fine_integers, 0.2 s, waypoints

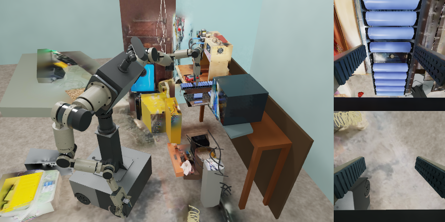R 403 -440 -237, 30 -2 -95, -2 -100 2, 76. L 484 745 71, -1 0 -100, 51 -86 0, 74. Base. Head 52 58. Camera 944 -1168 1127, -29 77 -57, 93 36 0
40318,-43995,-23740,30840,-300,4761,7560,48408,74462,7095,30284,8303,-120,7400,0,0,0,9109,10132

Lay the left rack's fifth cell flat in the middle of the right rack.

40308,-44003,-23740,30840,-306,4763,7560,47775,73943,8506,30280,8335,-104,7559,0,0,-4,9102,10127
